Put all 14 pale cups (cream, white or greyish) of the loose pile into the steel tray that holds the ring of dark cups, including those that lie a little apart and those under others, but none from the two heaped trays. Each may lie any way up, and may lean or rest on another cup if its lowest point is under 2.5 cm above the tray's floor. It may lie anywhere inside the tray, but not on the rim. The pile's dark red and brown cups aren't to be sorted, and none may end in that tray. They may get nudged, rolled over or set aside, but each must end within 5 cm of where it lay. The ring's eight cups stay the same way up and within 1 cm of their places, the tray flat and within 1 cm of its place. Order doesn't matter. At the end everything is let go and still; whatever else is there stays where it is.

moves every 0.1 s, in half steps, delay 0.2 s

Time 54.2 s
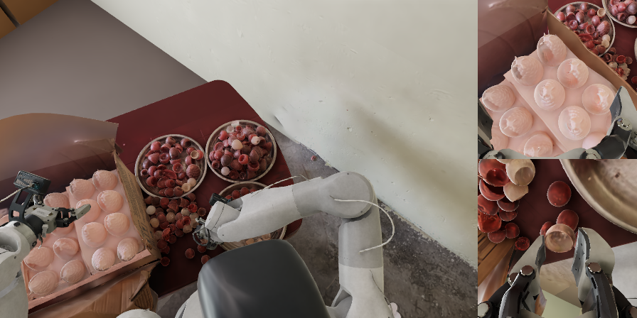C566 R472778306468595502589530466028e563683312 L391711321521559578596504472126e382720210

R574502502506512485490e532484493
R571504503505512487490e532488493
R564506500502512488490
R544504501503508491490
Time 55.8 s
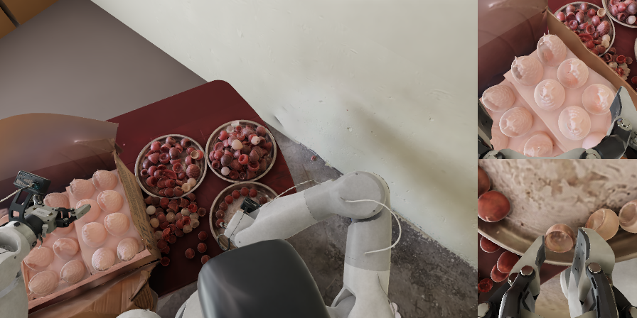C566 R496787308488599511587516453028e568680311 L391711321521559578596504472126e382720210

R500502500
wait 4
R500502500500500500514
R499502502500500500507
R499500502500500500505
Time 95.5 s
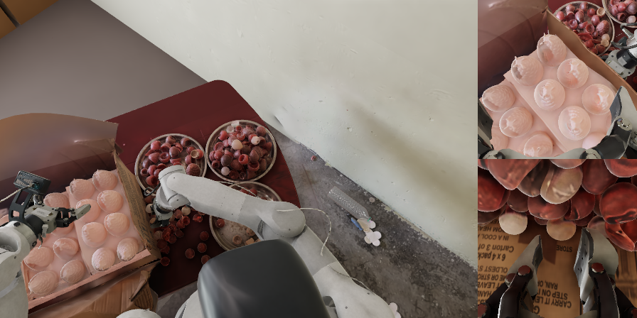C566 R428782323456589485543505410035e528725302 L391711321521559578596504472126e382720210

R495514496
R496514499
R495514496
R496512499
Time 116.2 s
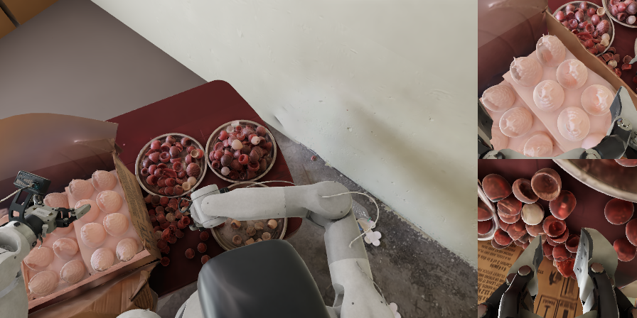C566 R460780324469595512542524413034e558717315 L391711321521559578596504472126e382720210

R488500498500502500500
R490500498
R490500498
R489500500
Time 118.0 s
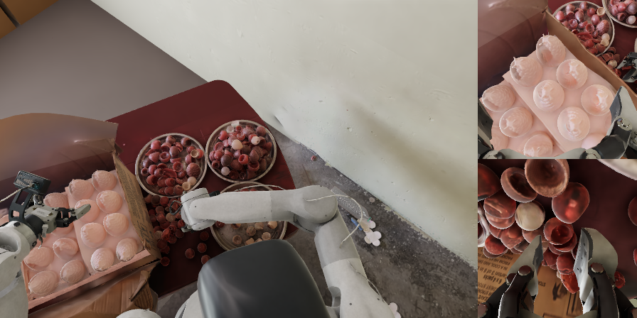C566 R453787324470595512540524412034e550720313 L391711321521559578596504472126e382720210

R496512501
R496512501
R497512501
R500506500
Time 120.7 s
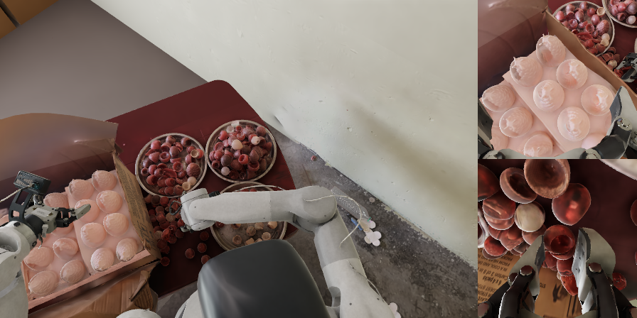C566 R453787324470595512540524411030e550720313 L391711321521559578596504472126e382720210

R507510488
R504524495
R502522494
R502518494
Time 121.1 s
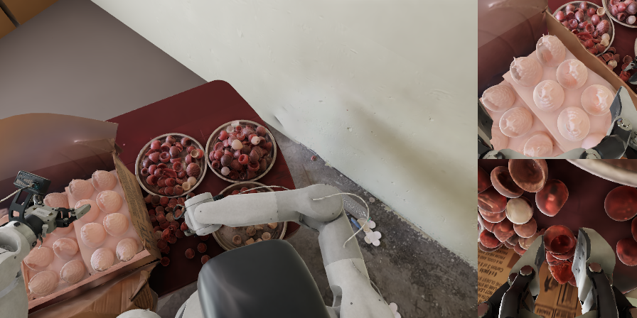C566 R456785320470594512540524412030e553719314 L391711321521559578596504472126e382720210

R502516494
R501516496
R501516496
R501514496
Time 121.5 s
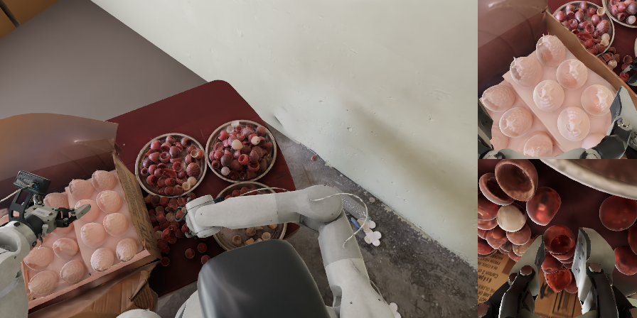C566 R457788319470595512540524412030e554721314 L391711321521559578596504472126e382720210

R501510498
R501506498
R500504500
hold
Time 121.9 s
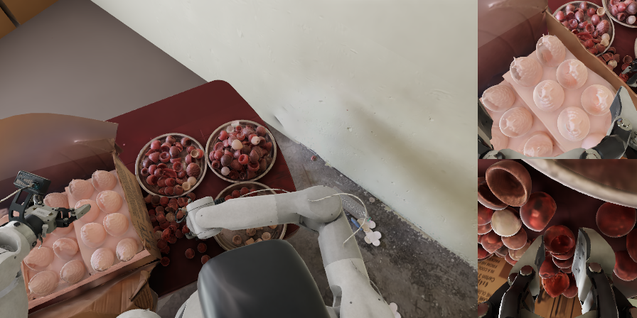C566 R457789319470595512540524412029e554722314 L391711321521559578596504472126e382720210

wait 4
R501502498498500499514
R501502498498500499506
hold
hold
hold
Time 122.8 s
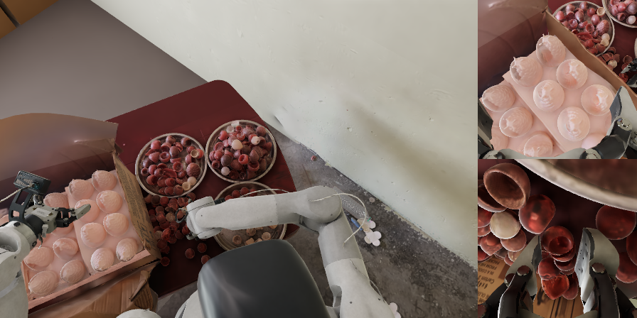C566 R457790319470595512540524411036e554722313 L391711321521559578596504472126e382720210

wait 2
R507470498503496497500
R517440495507494494500
R505440508515488488500
R494458521519484483500
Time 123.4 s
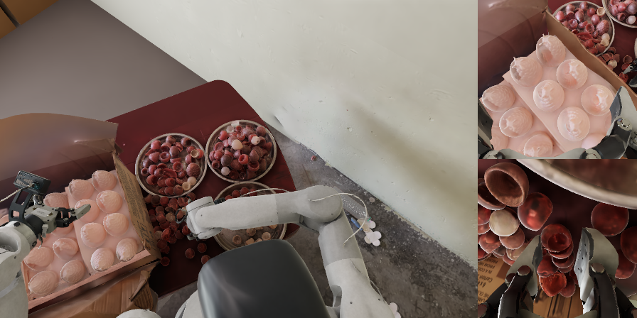C566 R458787318472595512542523412035e553720314 L391711321521559578596504472126e382720210

R483480530520482480500
R481492535520482480500e441454487
R487498525513490488500e463462491
R491498524510494489500
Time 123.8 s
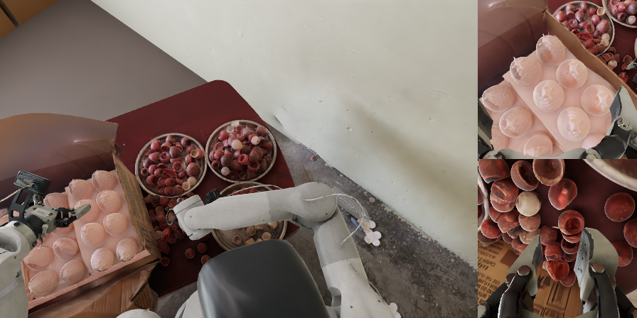C566 R457780322481596520555528421035e547713313 L391711321521559578596504472126e382720210

R491500524511492487500
R488500521511490487500
R492500516509494493500
R494502515509496493500
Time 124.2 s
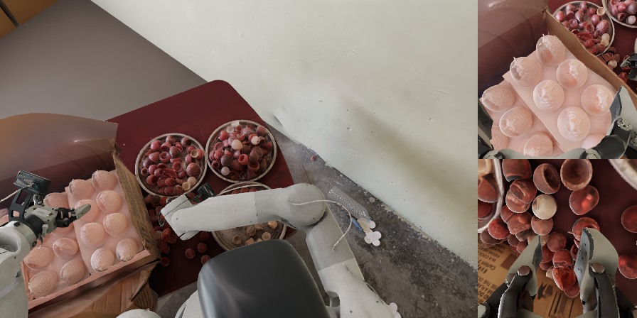C566 R454780326488596526563528427035e539708311 L391711321521559578596504472126e382720210

R497504514507494492500e480484491
R497504514507494492500e480484491
R498504516509494493500
R495504513507494492500
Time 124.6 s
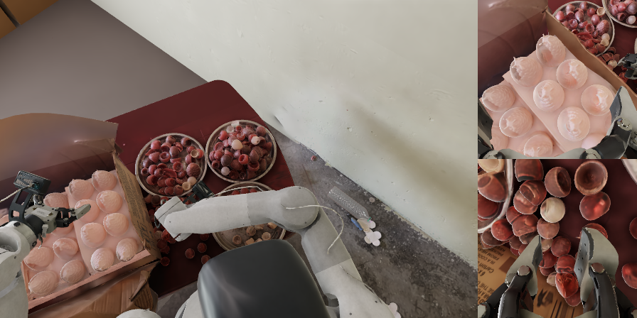C566 R453781328491595531567528432035e535706309 L391711321521559578596504472126e382720210

R496504511507494494500
R497502508
R501502504
hold
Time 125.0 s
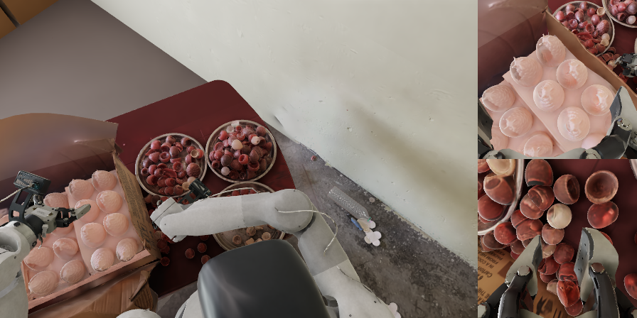C566 R452781330494594535571528436035e532706307 L391711321521559578596504472126e382720210

hold
R501516509
R500528513
R502532511
R501524509
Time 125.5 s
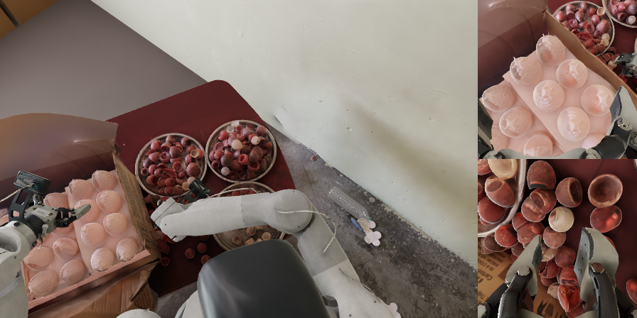C566 R452783331494593535572529436035e532706307 L391711321521559578596504472126e382720210

R501518509
R500516506
R501514504
R501514504
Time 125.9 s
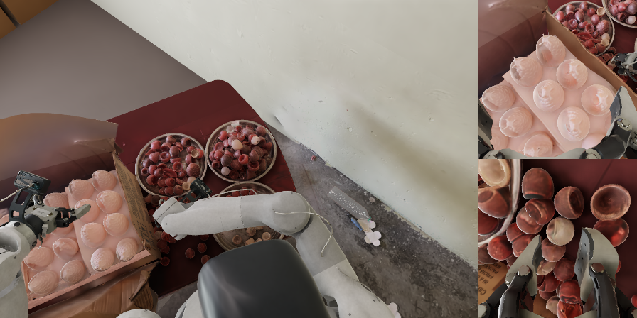C566 R452787333494593535572528436035e531709307 L391711321521559578596504472126e382720210

R499512504
R499512504
R499510504
R501506503
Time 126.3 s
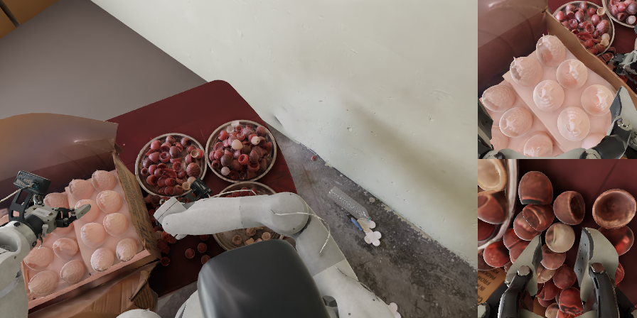C566 R452790334494593535572528436035e531710307 L391711321521559578596504472126e382720210

hold
hold
hold
R500502500500500500465
R500502500500500500465
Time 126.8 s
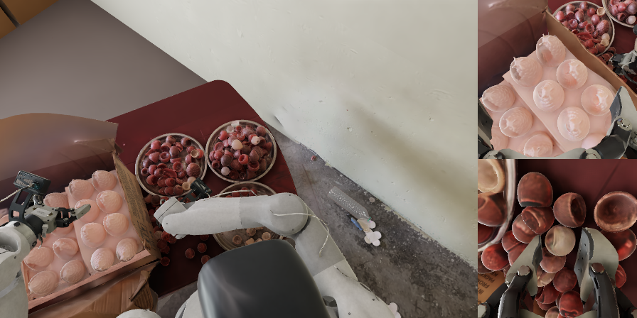C566 R452791334494593535572528436035e530711307 L391711321521559578596504472126e382720210

R500500500500500500473
R500500500500500500473
R500500500500500500473
R502462484
R503422469
R497436478
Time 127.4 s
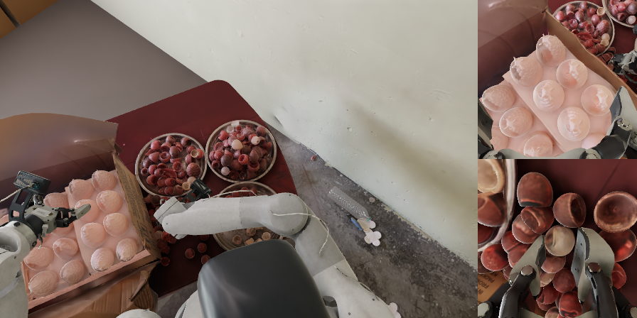C566 R452790334495594535572528436028e531710307 L391711321521559578596504472126e382720210

R496474494
hold
hold
hold
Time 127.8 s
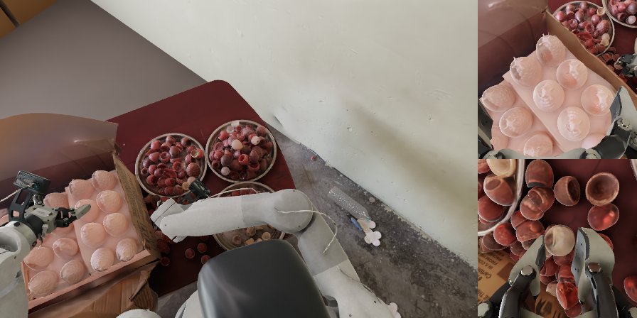C566 R452782330494593535572528436028e533705308 L391711321521559578596504472126e382720210

hold
R528486500
R555476497497500503490
R556474497
R558484500497498503490
R566494501496498505490
R574498506496500505490e581472517
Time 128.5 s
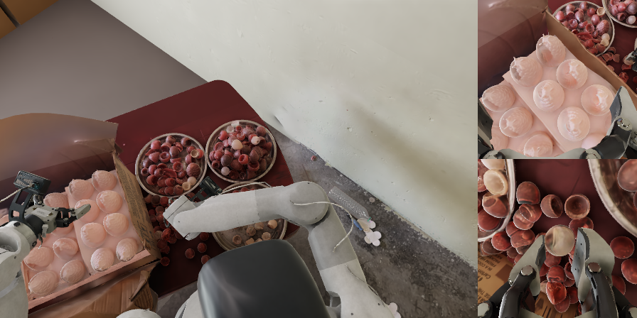C566 R462778330493594534571528436028e542702312 L391711321521559578596504472126e382720210

R544498501e549470507
R547498505499498502490
R563500504496498505490
R578502509496500505490
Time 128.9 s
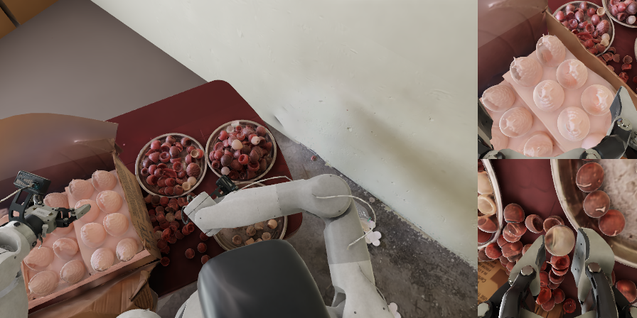C566 R473777331490594532571529435028e555699315 L391711321521559578596504472126e382720210

R548502503
R546500502497498503490
R561500503496496505490
R578500509496500505490
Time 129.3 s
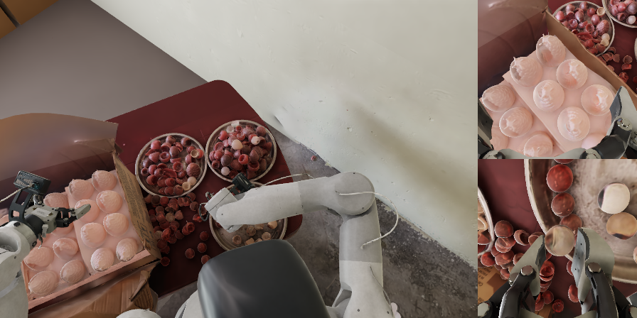C566 R485778332487595529570529435028e569698315 L391711321521559578596504472126e382720210

R549502501
R546502502497498501490
R558504504497496503490
R569506510496500505490
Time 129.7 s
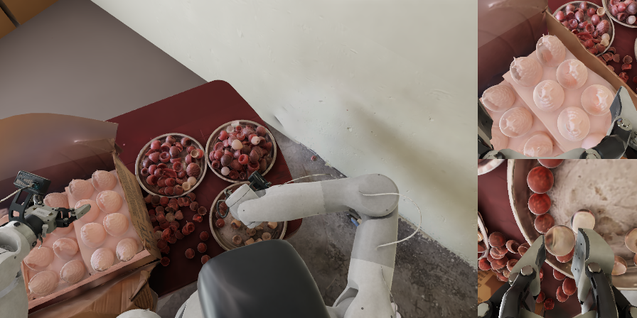C566 R496778333485595527570530435028e582698313 L391711321521559578596504472126e382720210

R548506503
R522520504
R506530507
R504534506497500501490
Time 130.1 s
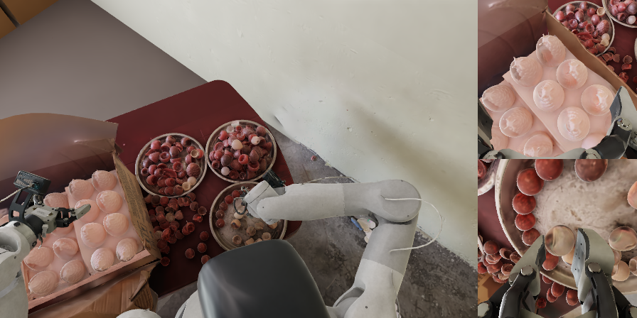C566 R506779335482595525569531435028e593699310 L391711321521559578596504472126e382720210

R504528506
R505524504
R503520503
R501516503497500501490
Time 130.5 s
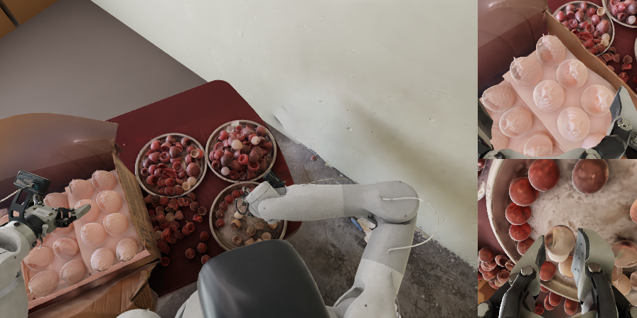C566 R507784336481595525569531435028e594702310 L391711321521559578596504472126e382720210

R501514504
R503514503
R503514503
R503512503
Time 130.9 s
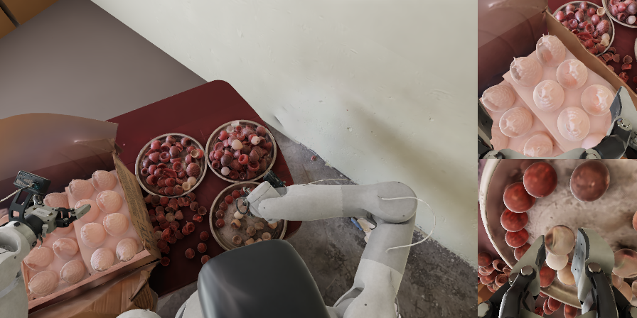C566 R507787337480595524569531434028e594704310 L391711321521559578596504472126e382720210

R502508501
R503504499
hold
Re497492501
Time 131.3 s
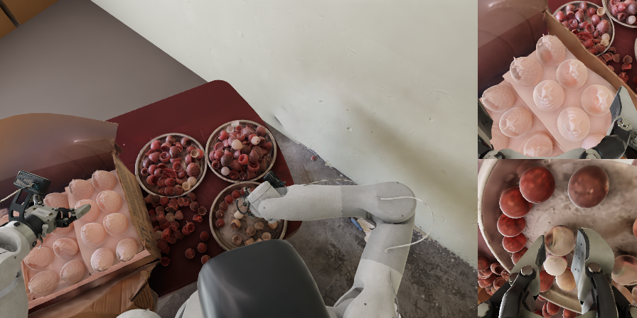C566 R507788337481595524569531434028e594705310 L391711321521559578596504472126e382720210

Re496492501
hold
hold
hold
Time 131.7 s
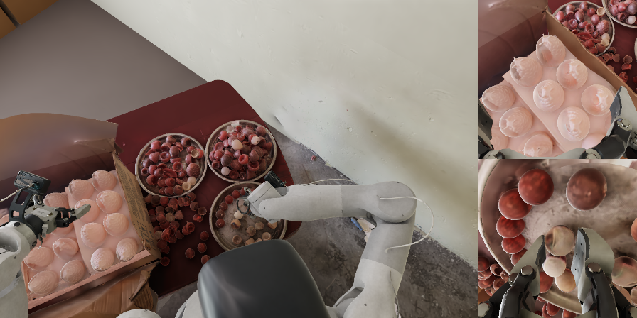C566 R508789337481595524569530434028e594704310 L391711321521559578596504472126e382720210

R498500499500500500514
R498500499500500500509
R500500500500500500508
hold
hold
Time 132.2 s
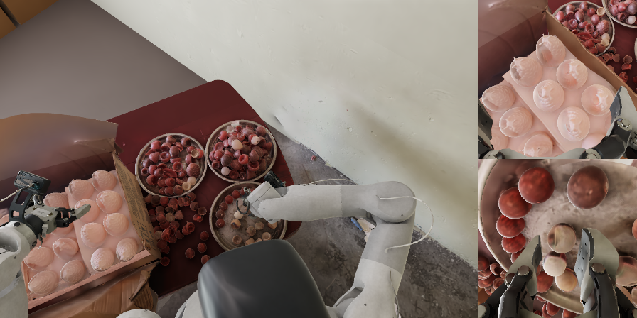C566 R507789337481595524569531434036e593704310 L391711321521559578596504472126e382720210

hold
R489466490497500503500
R480430480494502504500
R451440488497502508500
R431474496497502508500
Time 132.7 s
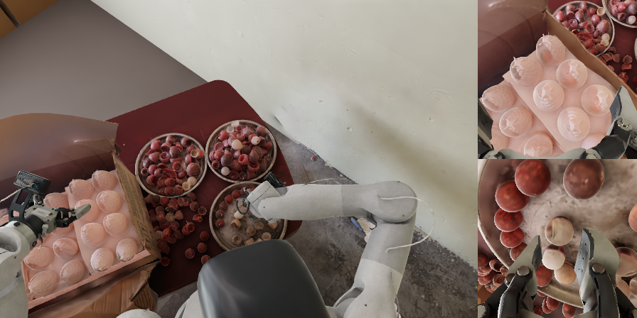C566 R507785335480596521568529433036e593703311 L391711321521559578596504472126e382720210

R426496494493504506500
R427498497493504508500
R425498496493504508500
R425500496493504508500
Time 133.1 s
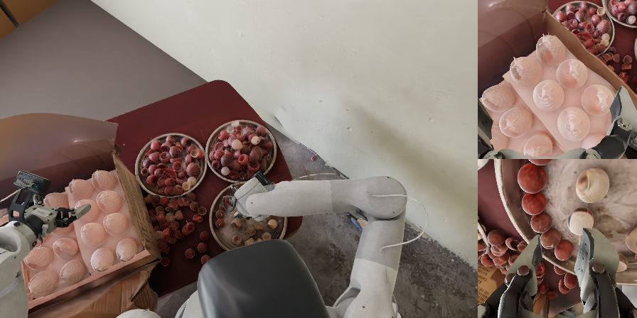C566 R494780333476595518565530430036e585700313 L391711321521559578596504472126e382720210

R425498496493504508500
R425498496491506507500
R423498495491506507500e447530506
R423500495492504510500e447534504
